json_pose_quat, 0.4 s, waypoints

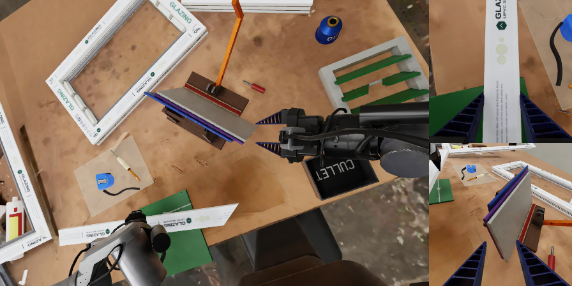R 323 -100 134, 44 79 -42, 90 -41 16, 48. L 218 356 69, 13 54 -83, 97 -23 0, 53. Camera 258 -78 692, 16 17 -97, -39 -89 -22
{"right": {"position": [0.323, -0.100, 0.134], "rotation": [0.232, -0.686, -0.489, -0.486], "gripper": 0.048}, "left": {"position": [0.218, 0.356, 0.069], "rotation": [0.179, -0.749, -0.595, -0.229], "gripper": 0.053}}

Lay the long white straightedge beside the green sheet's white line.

{"left": {"position": [0.204, 0.339, 0.061], "rotation": [0.198, -0.710, -0.639, -0.221], "gripper": 0.012}}
